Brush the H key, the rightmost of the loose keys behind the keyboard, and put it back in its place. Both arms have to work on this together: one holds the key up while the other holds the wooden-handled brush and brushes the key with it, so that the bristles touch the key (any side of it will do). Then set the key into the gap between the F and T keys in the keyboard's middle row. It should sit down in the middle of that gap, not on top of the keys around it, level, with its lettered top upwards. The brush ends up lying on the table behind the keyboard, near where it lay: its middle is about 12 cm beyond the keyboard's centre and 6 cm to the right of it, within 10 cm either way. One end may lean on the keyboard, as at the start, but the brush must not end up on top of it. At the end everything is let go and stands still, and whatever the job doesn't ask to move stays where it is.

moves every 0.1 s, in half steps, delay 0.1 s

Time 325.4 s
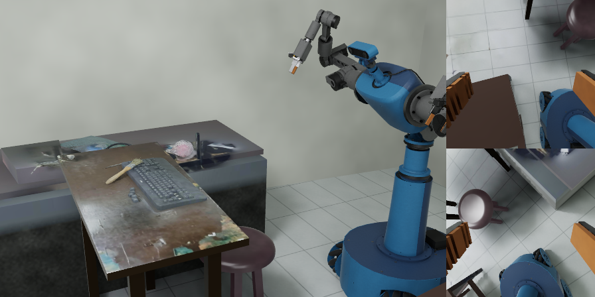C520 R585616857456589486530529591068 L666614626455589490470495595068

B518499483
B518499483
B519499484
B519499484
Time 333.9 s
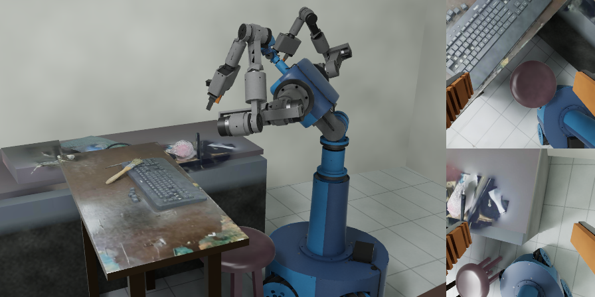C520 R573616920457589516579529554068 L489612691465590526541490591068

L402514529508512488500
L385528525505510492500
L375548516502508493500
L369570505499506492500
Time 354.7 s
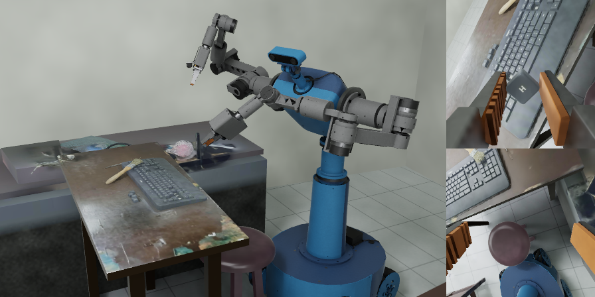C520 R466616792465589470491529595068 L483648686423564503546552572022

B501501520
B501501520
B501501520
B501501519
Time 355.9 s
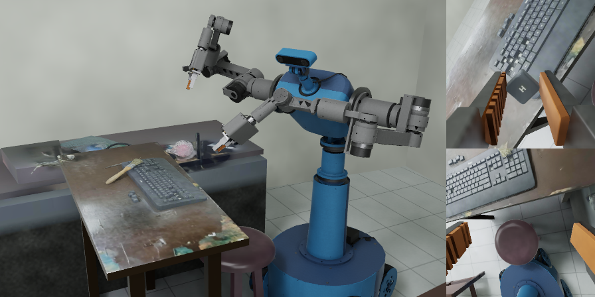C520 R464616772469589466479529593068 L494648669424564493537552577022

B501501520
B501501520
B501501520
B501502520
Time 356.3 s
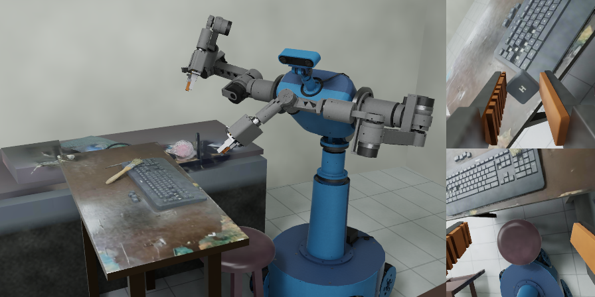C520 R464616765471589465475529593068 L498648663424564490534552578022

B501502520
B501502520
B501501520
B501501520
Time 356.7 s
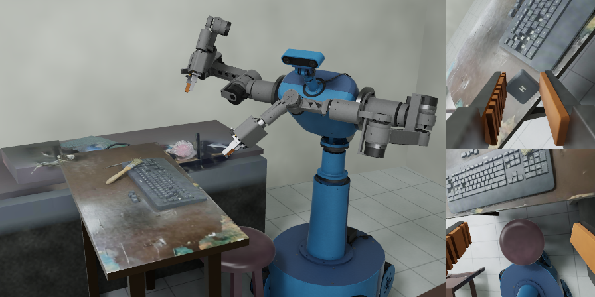C520 R464616758472589463471529591068 L503648658424564487530552580022

B501501520
B501501520
B501502519
B501502520
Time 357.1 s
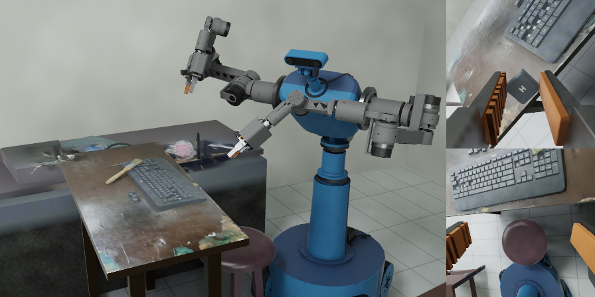C520 R465616752474589462468529590068 L507648653425564484527552581022

B501502520
B501501520
B501501520
B501501520
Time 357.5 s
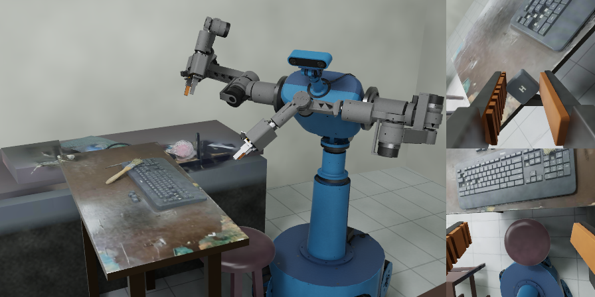C520 R466616745475589461464529589068 L512648648426564481524552582021

B501501520
B501502520
B501502520
B501502520
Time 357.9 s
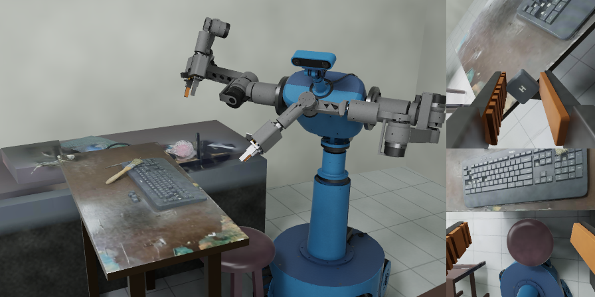C520 R466616738477589460460529587068 L517648643427564478520552583021

B501501520
B501501520
B501501520
B501502520
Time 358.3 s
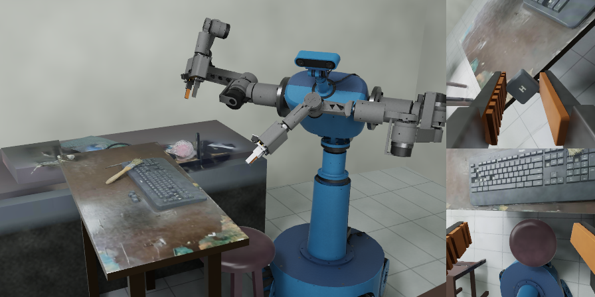C520 R468616731478589459457529586068 L522648639428564475517552584021

B501502520
B501502520
B500501514
B500501508
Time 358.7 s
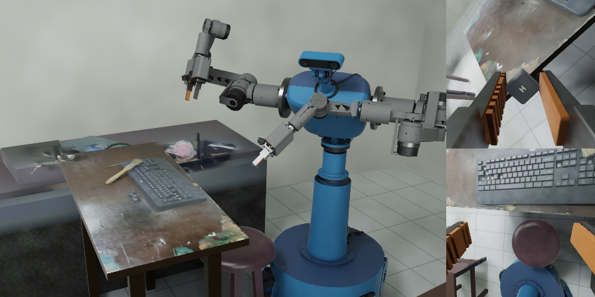C520 R469616725480589459453529584068 L527648635429564472514552584021

hold
hold
hold
hold
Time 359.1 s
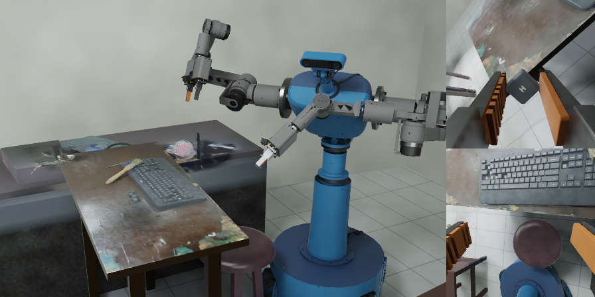C520 R470616722481589458452529583068 L529648633429564471512552584021

hold
R499500498
R496502495500506496500
R490504494498514492500
R487504491500522491500
R481506487500528487500
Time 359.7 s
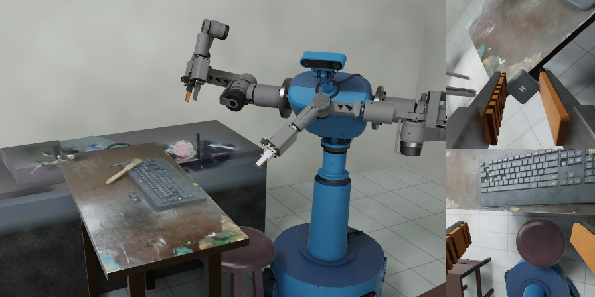C520 R468616722481589459460531586068 L529648633429564471512552584021

R477508484499532485500
R474512483499536485500
R469516482498542483500
R465518479499546480500
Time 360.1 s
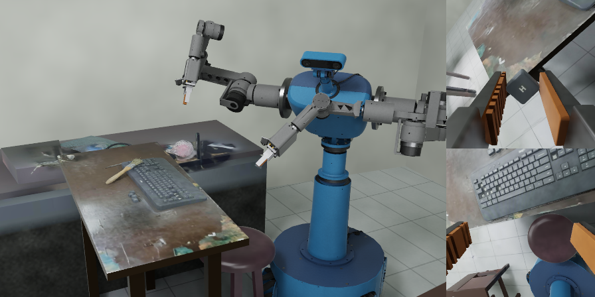C520 R463619718481591463489535593068 L529648633429564471512552584021

R463522478502550481500
R459528480502554481500
R456530479500558482500
R453534480501560484500
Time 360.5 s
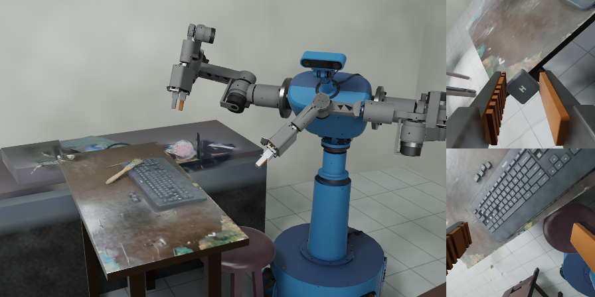C520 R455624714482594471533534588068 L529648633429564471512552584021

R452540483502560486500
R453544485503562488500
R451546486504564489500
R450550489503564492500
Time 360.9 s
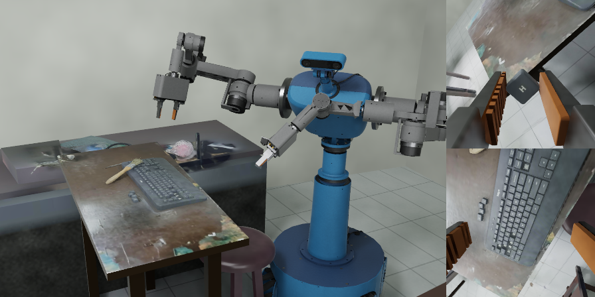C520 R444632711480596482574527561068 L529648633429564471512552584021

R452554492504562494500
R452554497505560496500
R453554500504558500500
R457554503505556502500
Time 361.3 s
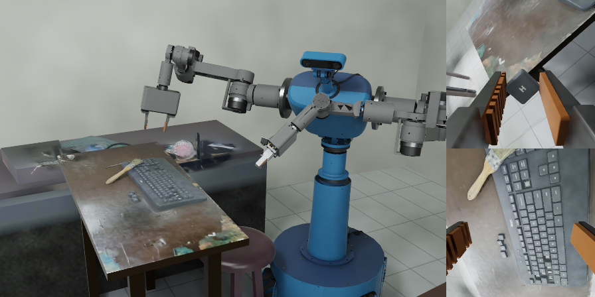C520 R434644710478597494595523519068 L529648633429564471512552584021

R461554506504554503500
R461552507504550505500
R465548510504546505500
R469544510503542507500
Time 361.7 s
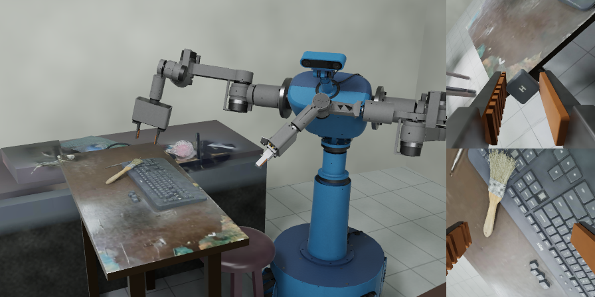C520 R425655711475597507594526479068 L529648633429564471512552584021

R472542511503536507500
R477538511503532507500
R480530510503526507500
R486524507503520505500
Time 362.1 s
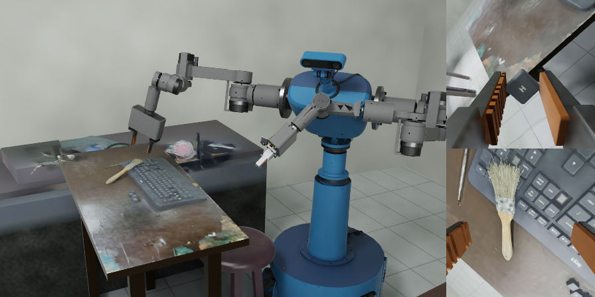C520 R420663714473595516583532455068 L529648633429564471512552584021

R491518504502514504500
R495510503501508502500
R496502502
hold
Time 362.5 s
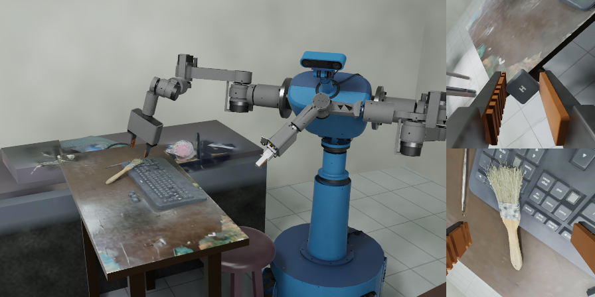C520 R418666715472594520578534447068 L529648633429564471512552584021

hold
hold
hold
R493508495500498500460
R483514488500500500460
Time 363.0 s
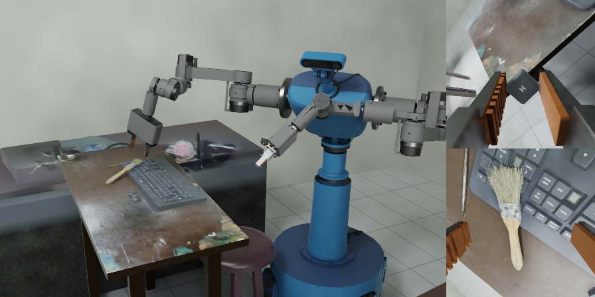C520 R417667714472594520578534447056 L529648633429564471512552584021

R481514487500500500487
R482514486
R482516486
R482516486
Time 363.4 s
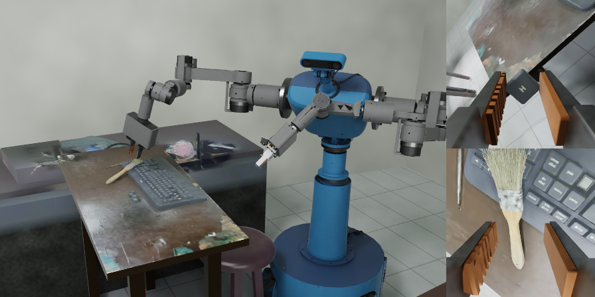C520 R413670712472594519578534447031 L529648633429564471512552584021

R486512489
R486510489
R483514488
R482516486
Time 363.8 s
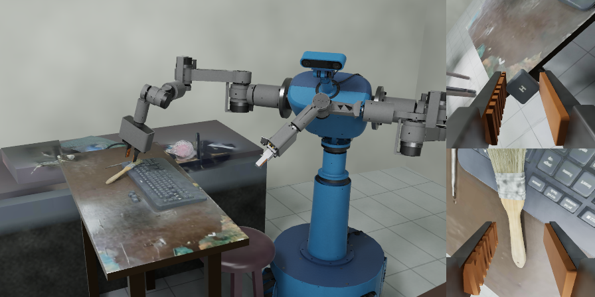C520 R410673709472594519578534447031 L529648633429564471512552584021

R482514486
R483514488
R486512489
R486510489
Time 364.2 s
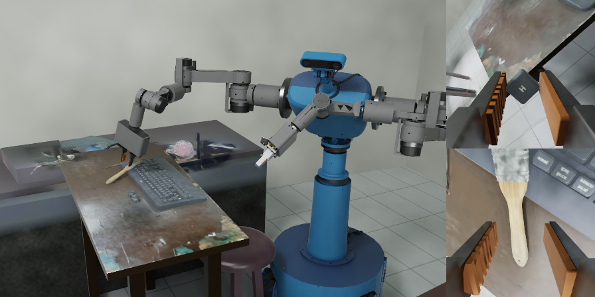C520 R406676707472594519578534447031 L529648633429564471512552584021

R490508494
R494508496
R491510495
R491512495
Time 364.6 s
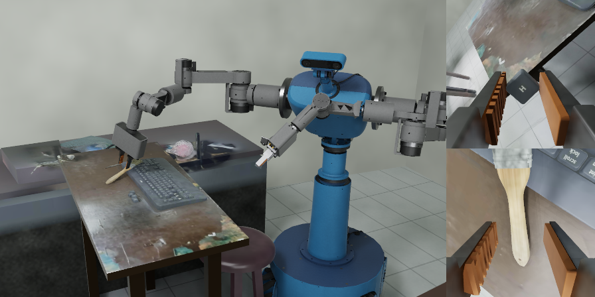C520 R404678705472594519578534447031 L529648633429564471512552584021

R494510496
R494508496
R494508496
R495508498
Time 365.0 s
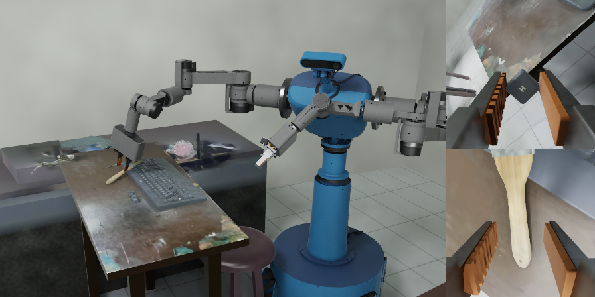C520 R402680705472594519578534447031 L529648633429564471512552584021

R495508498
R496506497
R496504497
R496504497
